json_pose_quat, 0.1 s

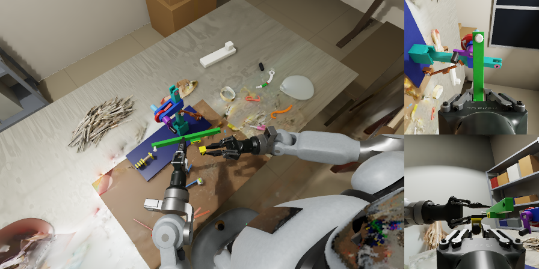R 357 -35 267, 39 90 17, 91 -36 -18, 20. L 424 18 288, 79 -59 -14, 19 2 98, 20. Camera 138 129 960, 36 -24 -90, -55 -83 0
{"right": {"position": [0.357, -0.035, 0.267], "rotation": [0.477, -0.568, -0.301, -0.599], "gripper": 0.020}, "left": {"position": [0.424, 0.018, 0.288], "rotation": [0.605, 0.652, 0.381, 0.253], "gripper": 0.020}}

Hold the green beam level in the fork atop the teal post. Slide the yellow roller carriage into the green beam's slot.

{"right": {"position": [0.363, -0.029, 0.269], "rotation": [0.478, -0.567, -0.302, -0.599], "gripper": 0.000}, "left": {"rotation": [0.604, 0.652, 0.382, 0.254], "gripper": 0.000}}
